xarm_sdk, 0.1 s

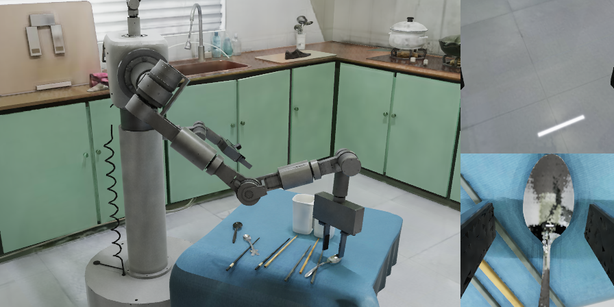R 527 -558 42, -6 -4 -100, 39 -92 1, 55. L 565 427 -18, 75 2 -66, -1 -100 -4, 94. Base. Camera -248 -1911 930, 28 90 -34, 95 -30 0
right.set_servo_cartesian([526.5, -557.6, 41.8, 179.5, 4.2, 22.9])
right.set_gripper_position(501)
left.set_servo_cartesian([564.6, 427.2, -17.7, -176.8, -48.6, -2.8])
left.set_gripper_position(848)
base.move(0.0, 0.0, 0.0)

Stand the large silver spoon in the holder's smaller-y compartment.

right.set_servo_cartesian([525.8, -559.5, 34.9, 179.8, 4.5, 22.9])
right.set_gripper_position(500)
left.set_servo_cartesian([564.8, 427.2, -17.7, -176.8, -48.6, -2.8])
